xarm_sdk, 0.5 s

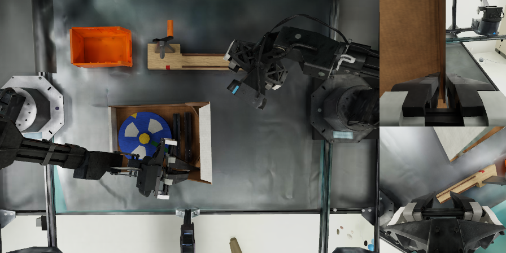R 89 -148 123, -16 19 -97, 48 87 10, 44. L -165 -15 127, -14 -97 -21, -99 15 -2, 3. Camera -22 5 864, -3 -1 -100, 0 -100 1
right.set_servo_cartesian([89.0, -148.3, 122.6, 174.4, -13.2, 152.2])
right.set_gripper_position(694)
left.set_servo_cartesian([-164.6, -15.1, 127.3, -173.5, -78.0, -104.9])
left.set_gripper_position(43)

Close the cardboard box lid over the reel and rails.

right.set_servo_cartesian([15.7, -166.1, 103.0, 154.1, -4.9, 165.0])
right.set_gripper_position(705)
left.set_servo_cartesian([-164.6, -15.1, 127.5, -173.5, -78.1, -105.0])
left.set_gripper_position(8)
